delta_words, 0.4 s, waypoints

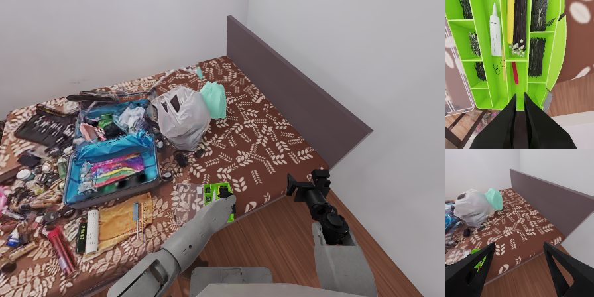R 293 609 291, -3 37 93, 100 4 1, 89. L 10 980 266, -5 100 7, 99 5 9, 13. Base. Camera 1038, 0 83 56, 100 0 0

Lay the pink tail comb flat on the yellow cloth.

R right 0 tipaway 0 L left 3 up 1 away 3 tipaway 0 open 2
